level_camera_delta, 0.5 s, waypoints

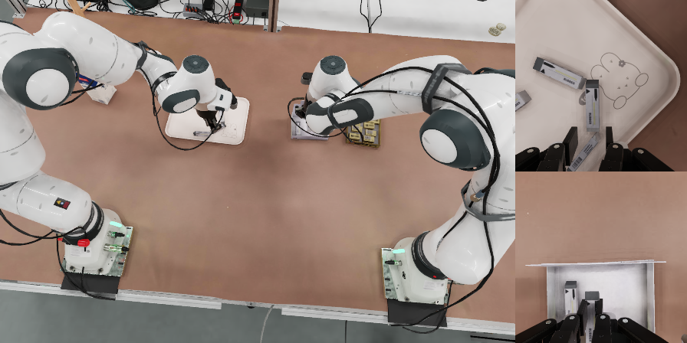R 216 1023 671, 3 99 15, 100 -2 -5, 14. L -156 1037 643, 1 100 3, 58 2 -82, 34. Camera 1085, 2 91 41, 100 -2 0

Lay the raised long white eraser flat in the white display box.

R497532504502499501486 L506523507500500500499
